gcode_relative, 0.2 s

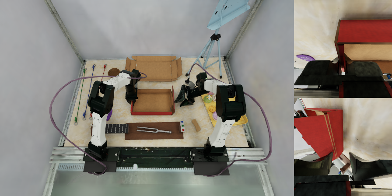R 317 -162 57, 7 74 -67, -6 -67 -74, 58. L 328 145 18, -6 0 -100, -2 -100 1, 8. Camera -162 0 960, 50 4 -87, 1 -100 -4

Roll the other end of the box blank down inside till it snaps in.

T1 G91 G1 X0.3 Y-0.3 Z0.1 A0.1 B0.2 C-0.2 S59.2
T2 G91 G1 X0.0 Y0.0 Z0.0 A0.0 B0.0 C0.0 S0.0
